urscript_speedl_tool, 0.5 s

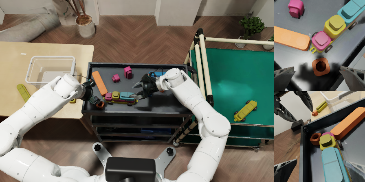R 3 979 487, -87 49 -6, 16 39 91, 67. L -205 979 461, 34 91 25, 68 -5 -73, 67. Camera 1199, 2 89 45, 100 -3 0

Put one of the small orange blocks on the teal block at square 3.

speedl(in_tool([0.008, -0.021, -0.018, 0.15, 0.22, 0.32]), a=5) # right
rq_move(22) # right
speedl(in_tool([-0.015, 0.010, 0.044, 0.17, -0.25, -0.31]), a=5) # left
rq_move(25) # left
